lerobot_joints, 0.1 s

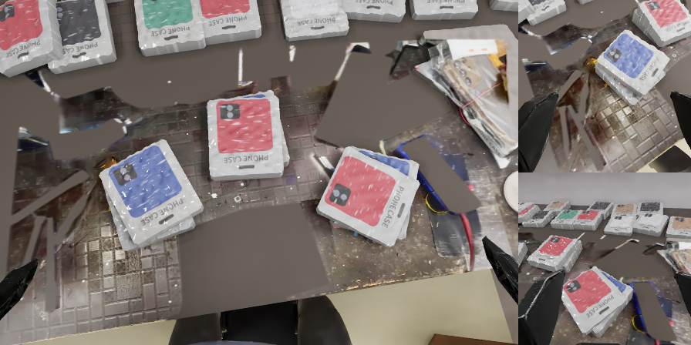R joints 13 -39 -82 -37 39 72 77, 179 -278 223, 87 43 -24, 42 -90 -9, 82. L joints 38 66 100 -36 -62 86 -60, 163 273 212, 74 -33 -59, -38 -92 4, 82. Camera 101 -3 674, 30 0 -95, -1 -100 0
{"right_j1.pos": 12.7, "right_j2.pos": -38.7, "right_j3.pos": -82.3, "right_j4.pos": -36.9, "right_j5.pos": 38.7, "right_j6.pos": 71.5, "right_j7.pos": 77.1, "right_grip.pos": 100, "left_j1.pos": 38.2, "left_j2.pos": 66.1, "left_j3.pos": 99.6, "left_j4.pos": -36.4, "left_j5.pos": -61.9, "left_j6.pos": 85.9, "left_j7.pos": -59.9, "left_grip.pos": 100}

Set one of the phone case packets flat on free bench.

{"right_j1.pos": 7.7, "right_j2.pos": -38.4, "right_j3.pos": -74.2, "right_j4.pos": -32.7, "right_j5.pos": 37.7, "right_j6.pos": 68.6, "right_j7.pos": 76.5, "right_grip.pos": 100, "left_j1.pos": 38.2, "left_j2.pos": 66.1, "left_j3.pos": 99.6, "left_j4.pos": -36.4, "left_j5.pos": -61.9, "left_j6.pos": 85.9, "left_j7.pos": -59.9, "left_grip.pos": 100}
